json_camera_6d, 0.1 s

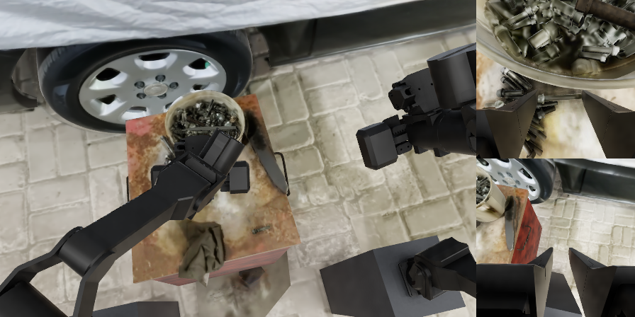R 255 -51 613, -19 -11 98, 92 -36 14, 20. L -75 34 777, -6 -9 99, 100 -5 5, 54. Camera 759, 0 -36 -93
{"right": {"position": [0.255, -0.051, 0.613], "rotation": [-0.334, -0.926, -0.174, 0.923, -0.358, 0.137], "gripper": 0.020}, "left": {"position": [-0.075, 0.034, 0.777], "rotation": [-0.043, -0.995, -0.095, 0.998, -0.048, 0.051], "gripper": 0.054}}

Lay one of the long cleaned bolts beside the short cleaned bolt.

{"right": {"position": [0.255, -0.051, 0.613], "rotation": [-0.334, -0.926, -0.173, 0.923, -0.359, 0.137], "gripper": 0.020}, "left": {"position": [-0.053, 0.044, 0.746], "rotation": [-0.046, -0.995, -0.090, 0.998, -0.050, 0.044], "gripper": 0.048}}
